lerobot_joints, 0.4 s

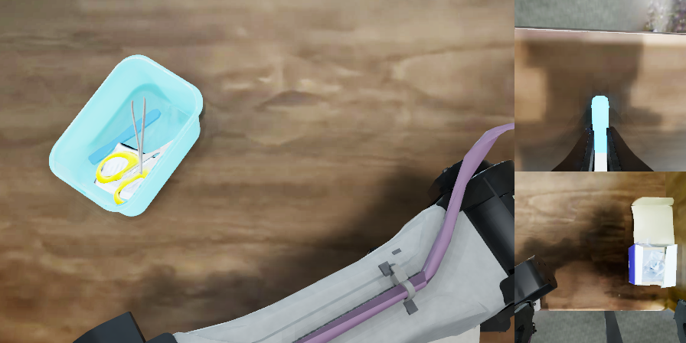R joints 15 75 92 -80 8 13, 275 -260 309, 47 -2 -89, -1 -100 2, 90. L joints -59 144 122 -74 -3 118, 245 -80 20, -1 11 -99, -4 99 11, 7. Camera 148 -2 700, 30 8 -95, 2 -100 -8
{"right_j1.pos": 14.9, "right_j2.pos": 75.1, "right_j3.pos": 91.9, "right_j4.pos": -80.0, "right_j5.pos": 7.9, "right_j6.pos": 13.1, "right_grip.pos": 100, "left_j1.pos": -59.0, "left_j2.pos": 143.8, "left_j3.pos": 122.1, "left_j4.pos": -73.7, "left_j5.pos": -2.7, "left_j6.pos": 118.5, "left_grip.pos": 8}

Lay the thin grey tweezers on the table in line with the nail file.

{"right_j1.pos": 14.9, "right_j2.pos": 75.1, "right_j3.pos": 91.9, "right_j4.pos": -80.0, "right_j5.pos": 7.9, "right_j6.pos": 13.1, "right_grip.pos": 100, "left_j1.pos": -59.1, "left_j2.pos": 144.2, "left_j3.pos": 122.1, "left_j4.pos": -73.8, "left_j5.pos": -2.8, "left_j6.pos": 118.9, "left_grip.pos": 26}
